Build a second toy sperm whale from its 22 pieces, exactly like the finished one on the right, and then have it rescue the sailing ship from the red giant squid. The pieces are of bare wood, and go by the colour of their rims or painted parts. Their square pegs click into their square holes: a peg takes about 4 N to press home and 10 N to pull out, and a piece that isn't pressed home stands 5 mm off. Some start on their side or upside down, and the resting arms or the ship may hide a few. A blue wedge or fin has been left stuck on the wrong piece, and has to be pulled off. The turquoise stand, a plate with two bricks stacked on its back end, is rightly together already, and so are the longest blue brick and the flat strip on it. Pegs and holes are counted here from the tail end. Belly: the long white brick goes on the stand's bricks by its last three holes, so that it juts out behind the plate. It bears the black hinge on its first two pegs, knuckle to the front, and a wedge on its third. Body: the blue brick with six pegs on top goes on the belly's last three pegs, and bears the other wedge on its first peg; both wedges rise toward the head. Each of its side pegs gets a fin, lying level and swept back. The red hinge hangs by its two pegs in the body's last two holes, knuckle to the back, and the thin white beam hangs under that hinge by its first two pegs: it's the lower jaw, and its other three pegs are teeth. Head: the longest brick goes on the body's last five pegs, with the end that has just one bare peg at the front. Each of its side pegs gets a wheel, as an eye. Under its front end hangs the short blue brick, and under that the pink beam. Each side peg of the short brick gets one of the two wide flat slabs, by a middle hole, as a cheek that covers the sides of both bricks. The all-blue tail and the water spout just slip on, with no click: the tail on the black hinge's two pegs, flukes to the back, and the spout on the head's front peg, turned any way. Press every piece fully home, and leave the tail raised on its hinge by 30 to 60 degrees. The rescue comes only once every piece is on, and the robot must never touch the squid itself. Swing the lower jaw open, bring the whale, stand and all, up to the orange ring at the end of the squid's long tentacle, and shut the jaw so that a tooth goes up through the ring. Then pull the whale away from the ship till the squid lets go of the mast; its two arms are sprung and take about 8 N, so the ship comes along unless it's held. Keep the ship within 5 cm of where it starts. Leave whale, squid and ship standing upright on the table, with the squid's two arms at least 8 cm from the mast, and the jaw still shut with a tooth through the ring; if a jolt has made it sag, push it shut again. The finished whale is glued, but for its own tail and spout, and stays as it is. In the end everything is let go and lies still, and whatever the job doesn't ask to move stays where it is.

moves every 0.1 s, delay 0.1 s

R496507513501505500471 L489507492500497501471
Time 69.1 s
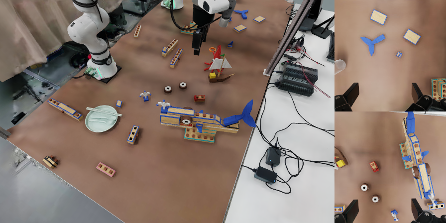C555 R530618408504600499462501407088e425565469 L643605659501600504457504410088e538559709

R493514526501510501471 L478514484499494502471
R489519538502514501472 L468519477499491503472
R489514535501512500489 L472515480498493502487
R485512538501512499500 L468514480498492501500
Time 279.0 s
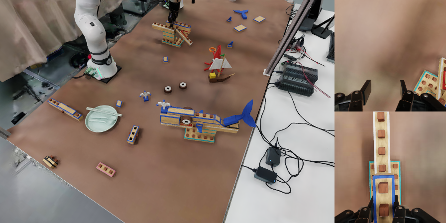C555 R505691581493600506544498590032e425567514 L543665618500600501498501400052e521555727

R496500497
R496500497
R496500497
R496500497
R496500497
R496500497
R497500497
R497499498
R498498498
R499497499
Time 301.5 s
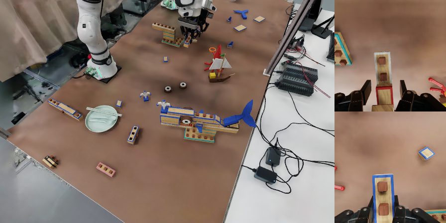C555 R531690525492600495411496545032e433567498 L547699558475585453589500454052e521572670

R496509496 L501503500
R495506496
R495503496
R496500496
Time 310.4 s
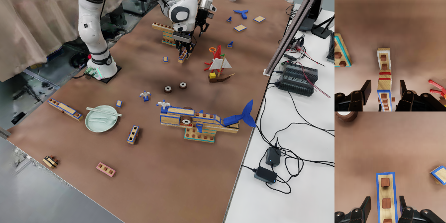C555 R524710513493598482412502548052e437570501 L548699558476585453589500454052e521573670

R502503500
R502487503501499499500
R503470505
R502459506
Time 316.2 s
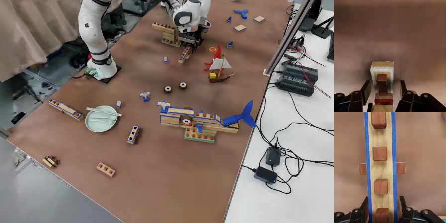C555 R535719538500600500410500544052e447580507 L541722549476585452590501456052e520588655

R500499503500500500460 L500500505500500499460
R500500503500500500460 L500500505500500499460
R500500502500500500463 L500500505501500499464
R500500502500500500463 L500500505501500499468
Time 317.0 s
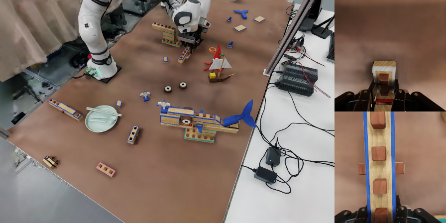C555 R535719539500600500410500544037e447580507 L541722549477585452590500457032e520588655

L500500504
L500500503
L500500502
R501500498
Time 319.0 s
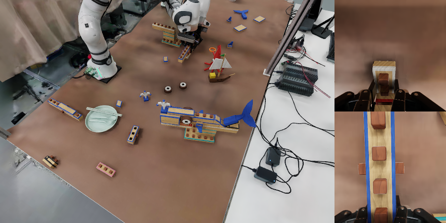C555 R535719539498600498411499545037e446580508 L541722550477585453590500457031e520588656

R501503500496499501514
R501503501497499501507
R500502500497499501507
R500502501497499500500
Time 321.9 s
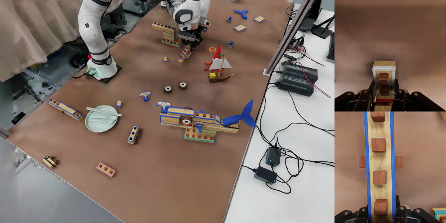C555 R536717542500600500411500545036e446580508 L541721550477585453590501457031e520587656

L501502500
L501502500
L501502500
L501502500
L501502500
L501502500
L501502500
L501502500
L501502500
L501502500
R500501500 L500508505501500500490
R500500500 L499515510502500500490
L498522514504500500490
L497528518504500501490
L497530519505500501490
R501498501 L497530519505500501490
R501495503 L497530519505500501490
R502492504 L497530519505500501490
R503489506 L497530519505500501490
R503489506 L497530519505500501490
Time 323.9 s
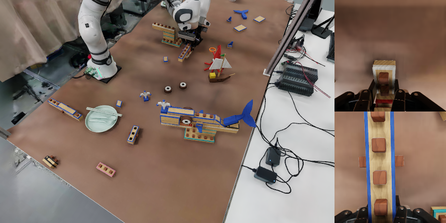C555 R536717542500600500411500545036e446580508 L541722550477585453590501457031e520587656

R504487507 L497530519505500501490
R506484508 L497530519505500501490
R506484508 L497530519505500501490
R507481509 L497530518505500501490
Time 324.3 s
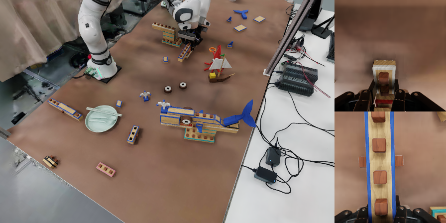C555 R535716542499600499410499544035e446580508 L541722550477585453590501457031e520587656

R507479510 L497530518505500501490
R508478510 L497530518505500501490
R507479509 L497530518505500501490
R507480509 L497530518505500501490
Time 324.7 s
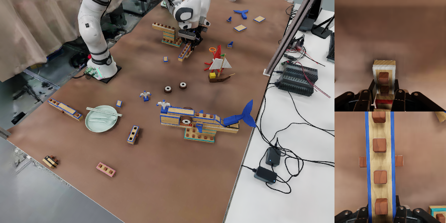C555 R536715542498600499410499544035e446580509 L541721550477585453590501457031e520587656

R507482508 L497530518505500501490
R507482508 L497530518505500501490
R507482508 L497531518505500501490
R507482508 L497531518505500501490
R507482508 L497531518505500501490
R507482508 L497531518505500501490
R507482508 L497534520505500501490
R507482508 L497538523506500501490
R507480509 L496542525507500501490
R508478510 L496544526507500501490
R508476510 L496546527507500501490
R508474511 L496546527507500501490
R509472512 L496546527507500501490
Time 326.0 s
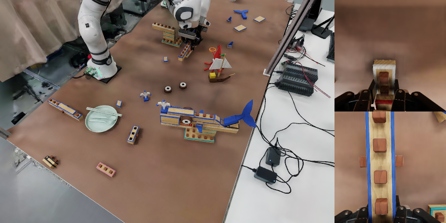C555 R536715542498600499410499544035e445579509 L541721550477585453590501457031e520587656

R509470512 L496546527507500501490
R509468512502501498490 L496546527507500501490
R509470512502501497490 L496547527507500501490
R509472511502501497490 L496547526507500501490
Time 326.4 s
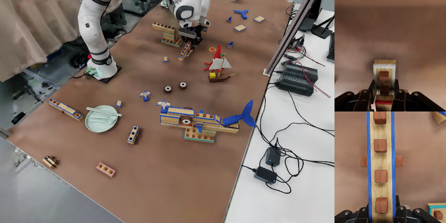C555 R536713543498600498410499544035e445579509 L541721550477585453590500457032e520587656

R509474511502501497490 L496547526507500501490
R508476511502501497490 L496548526507500501490
R508476511502501497490 L496548526507500501490
R508477511502501497490 L496548526507500501490
R508477511502501497490 L496548526507500501490
R508477511502501497490 L496548526507500501490
R504489505501501499490 L496539521506500501490
R500499501500500500490 L497532516505501501490
R500500500 L497531515504501501490
R499506498497500501490 L498523510503501500490
R498510496495500503490 L498517506502502500490
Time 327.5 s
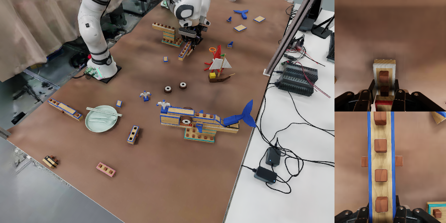C555 R536712543498600498410499544035e445579509 L541721551477585453590500456032e520587656

R498513495494500503490 L499513504
R498517493493500505490 L499509502501502500490
R498519492492500505490 L500506500
R499520491492499505490 L500505499
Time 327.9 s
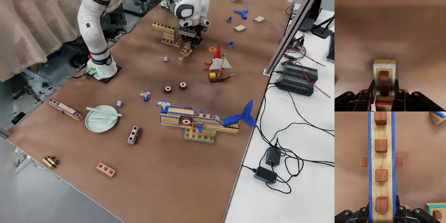C555 R535713543496600495410498544035e445580511 L540721551477585453590500455032e520587656

R500519492493499504490 L501504499
R501518492495499503490 L502504499
R501516492496499502514 L502504498500501500514
R501515492496499501511 L502503498500501500510
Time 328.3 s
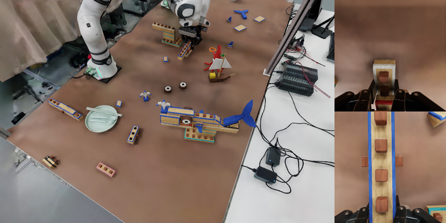C555 R535714542494600493411498545037e446581512 L540721551476585453589500455034e520587656

R501515493496499501511 L502503498500501500510
R502515492496499501507 L502503498500501501506
R504513490497500501500 L502499497
R506509490 L502496496
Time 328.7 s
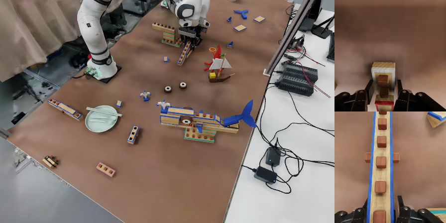C555 R534717542493599491410498543046e446582512 L540723551476585454589500454041e520588655

R506505492 L502496498
R502503495 L501497499
R500503496 L500497500
R499503497 L500498501
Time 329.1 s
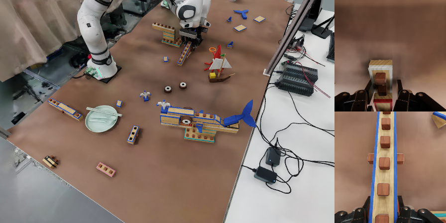C555 R535717541493599490410498544046e447583513 L541722550476585453589500454041e520588655

R499503497 L499498501
R499500496502500498500 L498498500
R499498495505501497500 L498498500
R498495494507501495500 L497498499
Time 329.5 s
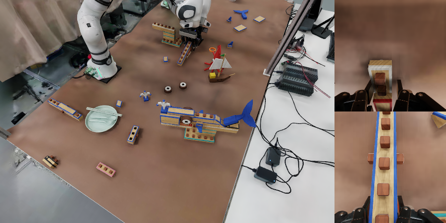C555 R537717541494599490410499544046e447582512 L541722550475585453589501454041e520588655

R495493493509501494500 L497499499
R489492494510500495500 L496499498
R486492496509499496500 L496499499
R485492498507499498500 L497499499
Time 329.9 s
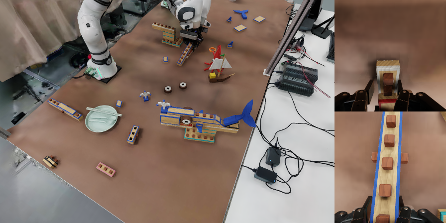C555 R538717540499600495411502545046e447582510 L541722550475585453589500454041e520588655

R485493499506499499500 L497500500
R486493500505499500500 L497500500
R487493501505499500500 L497500500
R487493501505499500500 L497500500
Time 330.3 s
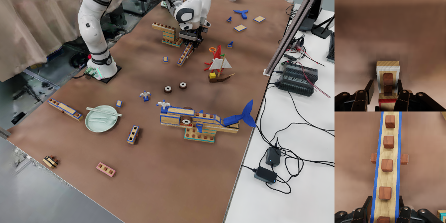C555 R538716539500600497411501545046e446580509 L540722550475585453589500454041e520588655

R488493501504499500500 L497500500
R490493501
R493495501
R496497502
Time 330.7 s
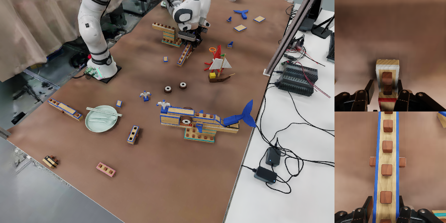C555 R535715539500600500410500545046e444578508 L539722549475585453589501453041e520588655

R499500502 L502500501
R501502502 L502500501
R502503501 L502500501
R503503501 L502500501
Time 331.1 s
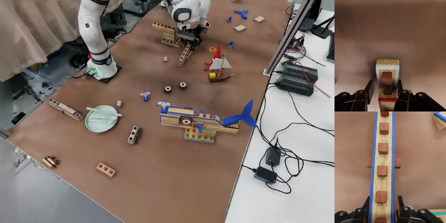C555 R534714539500600500410500544046e443577507 L539722549475585453589501454041e520588655

R503503501 L502500501
R503503501
R503503501
R503503501
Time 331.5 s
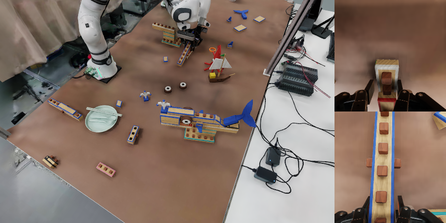C555 R534714539500600500410500544046e444577507 L540722549475585453589501454041e520588655

R503503501
R503503501
R503502501
R503501501
R503500501
R502500500
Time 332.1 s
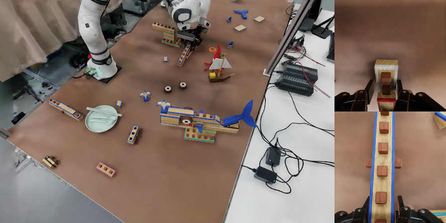C555 R535715539500600500410500544046e444578508 L540722549475585453589501454041e520588655

R501500500
hold
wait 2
R498499498505501497500 L501499499500501499500
R497499496511502494500 L502499498500503499500
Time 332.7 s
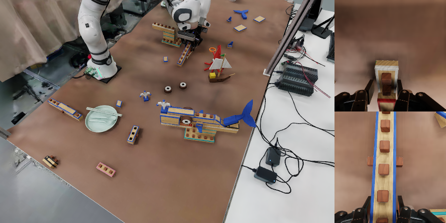C555 R536715540501600503411500545046e445578506 L540722550475585454589500454041e520588655

R495499492516502491500 L501499498
R489498487519501490500 L501499497
R485494484519501490500 L501499497
R482490484519501490500 L500499497
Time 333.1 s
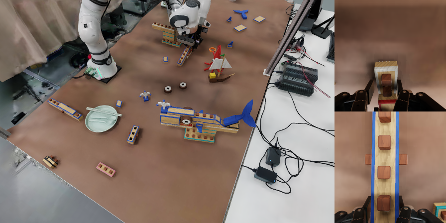C555 R537717539511597523412498547046e445577500 L540722550476585454588500453041e520588655

R481489487512501493500 L500499497
R483488490506500496500 L500499497
R486488495 L500499497
R488487500 L500499497
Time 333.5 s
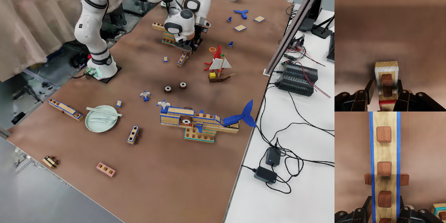C555 R536717536514594531413497548046e445576494 L540722550476585454588500452041e521588655

R489488501500499498460 L500499497499500501460
R489489499500499498460 L500499497499500501460
R489491497499499499460 L500500498500500501460
R492493495499500499466 L498501499500500501468
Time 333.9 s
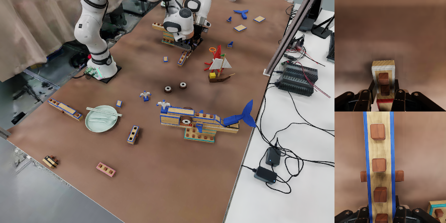C555 R534715537515594531412498548034e444575493 L540721549475585454588500452031e521588655

R495495496499500500466 L501502500500500500469
R497497497500500500466 L502504502500499500469
R498498499 L503505504
L504505505
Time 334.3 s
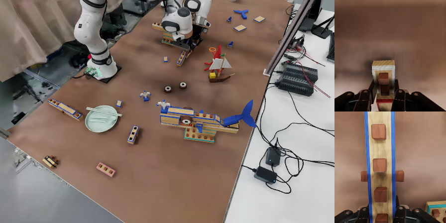C555 R533714536516594531412499548034e442574493 L539721548474584453587501451031e521588655

L505505505
L505505505
L505505505
L505505505
L505505505
L505505505
L505505505
L505505505
L505506505
L505506505
L505506505
L505506505
R500500500500500500514 L505506505
R500500500500499500507 L505506505
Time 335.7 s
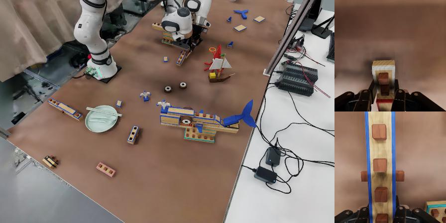C555 R533714536516594531412499548036e442573493 L539721548473584453587501451031e521588655

R500500500500499500507 L505506505
L505505505
R500504501 L502501502
R500506502 L501500501
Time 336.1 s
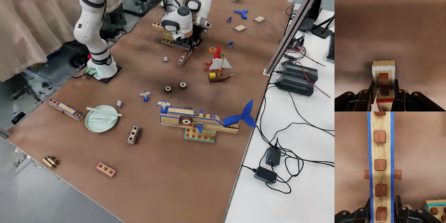C555 R533712536516594531412499547041e441572493 L540722549474585454588501452031e521588655

R500507502
R501507503
R501507503
R501507502
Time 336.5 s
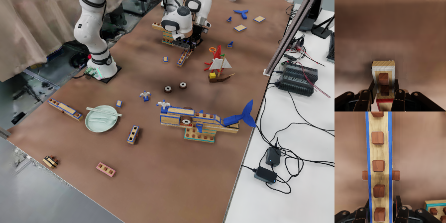C555 R533712536516594531412499547041e441572493 L540722549474585454588501452031e521588655

R501507502
R501506502
R501506503
R502504503
R502503503
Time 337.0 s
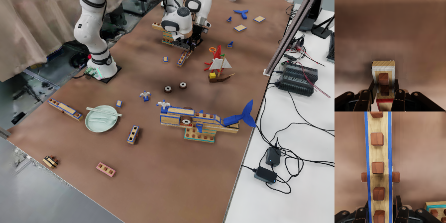C555 R533714535516594531412499548041e442573493 L540722549474585454588501452031e521588655

R502501503
R502499503
R502498503
R502498503
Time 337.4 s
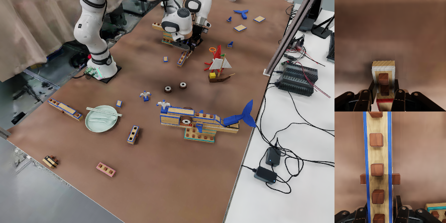C555 R533715536515594531412499548041e442574493 L540722549474585453588501452031e521588655

R502497503
R502497503
R502497502
R502497502
R501498501
R501498500
hold
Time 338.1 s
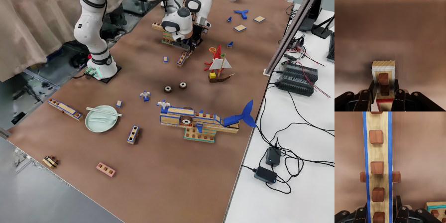C555 R533714536516594531412499547041e442574493 L540722549474585453588501452031e521588655

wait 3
R500499496
R501499494
R501499494500501500460
R501499494500501500460
R500499494499500500460
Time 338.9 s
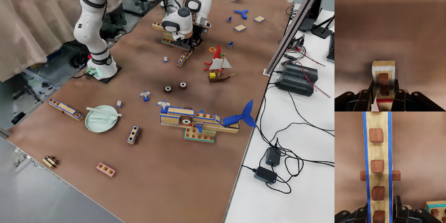C555 R534714536516594531412499548032e442574493 L540722549474585453588501452031e521588655

R498500496499500500468
R498500495499500500468
R498500495499500500468
R498500495
R498500496
R498500496
R498500496
R498500496
R498500496
R498500496
R498500496
R498500496
R498500496
R498500496
R498500496
R499501498494500502490 L500503503
R500502500488500504490 L499507505
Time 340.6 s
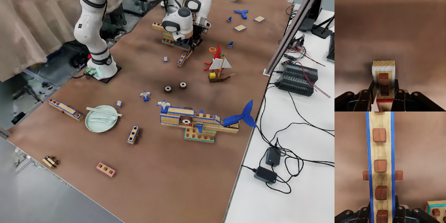C555 R534714536515595529412499547032e442574496 L540722549475585453588500453031e521588655

R500502500483500507490 L499511507502500500490
R500503500482500508490 L499515510
R500502500482500508490 L498519513504500500490
R500501500482500508490 L499524516504500500490
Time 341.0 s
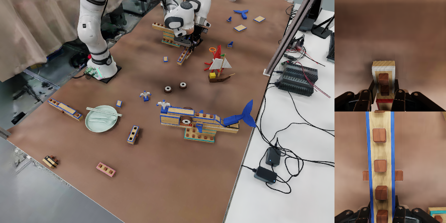C555 R533714536509599511412502547032e441574503 L539722548474584453588500453031e521588655

R503497500486500506490 L500529519505500500490
R505493501490500505490 L502534522506500500490
R506488502494500504490 L502538525507501500490
R506483503496500502490 L501542527507501500490
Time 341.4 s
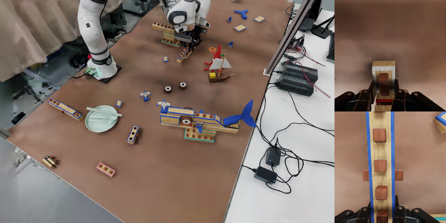C555 R532714536505600502411503546032e440574507 L539722548474584452588501453031e521588655

R507479503500500505490 L501545529508501500490
R507475503502501508490 L501548530508501500490
R508473504503501507490 L501548531508501500490
R508473504503501505490 L502549531509502500490
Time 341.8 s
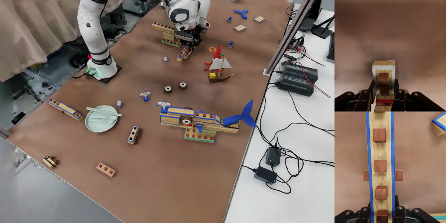C555 R532712536499600501412499547032e441575508 L539721548474584452589501454032e521588655

R507474505499500496490 L502550532509502499490
R506474505495500488490 L502551532509502499490
R506475505495500487490 L502551531509502499490
R506473505497500489490 L502551532509503499490
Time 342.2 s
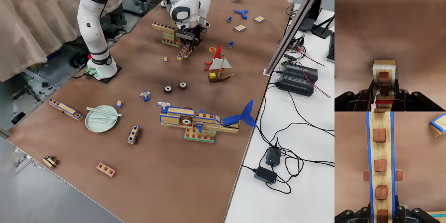C555 R532711536503600497411504546032e440574509 L539721548474583451589501455031e521588655

R506471505500500493490 L502551531509503499490
R507471504503501498490 L502551531509503499490
R508470504504501503490 L502551531509503499490
R508470504504501503490 L502551531509503499490
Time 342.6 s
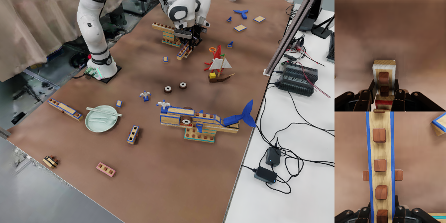C555 R532711536506600496412507546032e438573510 L539721548474583451589501454031e521588655

R508471504504500502490 L502551531509503499490
R508473503504500501490 L502552532509502499490
R507475503503500500490 L502552532509502499490
R507475503503500500490 L502552532509502499490
